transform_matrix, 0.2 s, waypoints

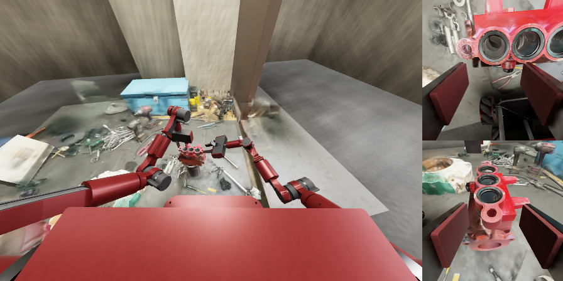R 603 47 376, 19 86 -47, 98 -22 -1, 50. L 602 208 403, -1 1 -100, -19 -98 0, 53. Base. Camera 94 0 1046, 66 1 -75, 1 -100 -1
right matrix: 0.105 0.976 0.189 0.603 0.453 -0.216 0.865 0.047 0.885 -0.005 -0.465 0.376; gripper: 0.050
left matrix: 0.983 -0.185 -0.008 0.602 -0.185 -0.983 0.006 0.208 -0.009 -0.004 -1.000 0.403; gripper: 0.053
base: 0.000 0.000 0.000

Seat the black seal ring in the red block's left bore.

right matrix: 0.104 0.976 0.189 0.601 0.455 -0.216 0.864 0.041 0.884 -0.004 -0.467 0.382
left matrix: 0.983 -0.185 -0.008 0.595 -0.185 -0.983 0.006 0.209 -0.009 -0.004 -1.000 0.410; gripper: 0.052
